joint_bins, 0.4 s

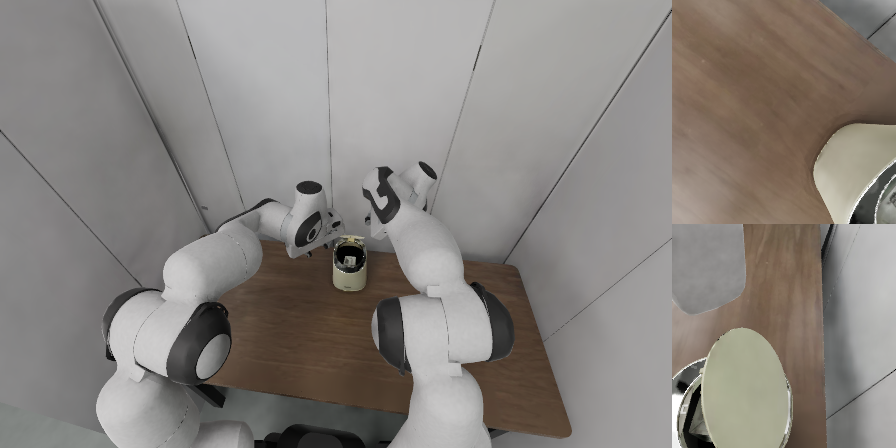R joints 26 12 -28 -104 42 116 -62, 636 -161 283, 14 51 -85, 99 -7 12, 0. L joints 6 10 -31 -110 6 122 -13, 555 13 225, 4 -2 -100, 51 -86 4, 53. Camera -74 -61 1019, 69 1 -73, 0 -100 -1

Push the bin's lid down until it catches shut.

135 129 138 116 132 148 132 0 132 137 131 136 104 122 112 173
